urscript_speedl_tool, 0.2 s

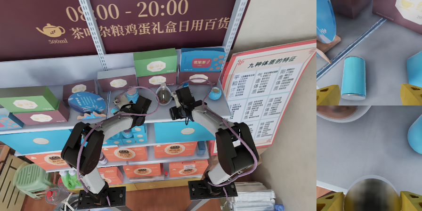R 82 813 521, -18 85 50, 94 0 34, 51. L -208 784 527, -57 50 65, 73 -6 68, 55. Camera 867, -2 82 57, 100 3 0

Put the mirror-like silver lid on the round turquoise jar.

speedl(in_tool([-0.022, 0.121, -0.045, -0.18, 0.01, 0.31]), a=5) # right
rq_move(230) # right
speedl(in_tool([-0.002, -0.007, 0.001, 0.02, -0.03, 0.00]), a=5) # left
rq_move(108) # left
